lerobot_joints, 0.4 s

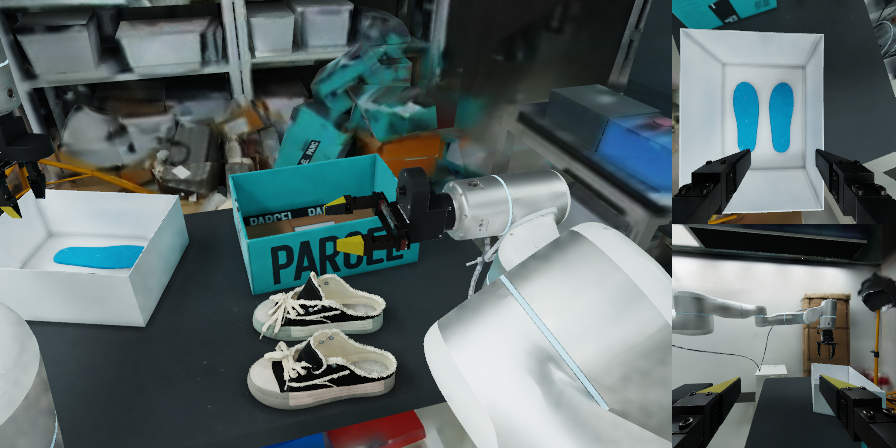R joints -37 108 3 119 -52 6 10, 585 -137 316, 0 100 0, 100 0 1, 84. L joints 99 59 -4 64 84 -5 12, 903 413 237, -6 1 -100, -96 29 6, 72. Camera 1 4 761, 79 -19 -59, -23 -97 0
{"right_j1.pos": -37.4, "right_j2.pos": 108.0, "right_j3.pos": 2.9, "right_j4.pos": 119.0, "right_j5.pos": -52.3, "right_j6.pos": 5.8, "right_j7.pos": 10.3, "right_grip.pos": 99, "left_j1.pos": 99.4, "left_j2.pos": 58.6, "left_j3.pos": -4.2, "left_j4.pos": 63.8, "left_j5.pos": 83.7, "left_j6.pos": -5.4, "left_j7.pos": 12.0, "left_grip.pos": 86}

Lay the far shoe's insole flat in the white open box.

{"done": true}
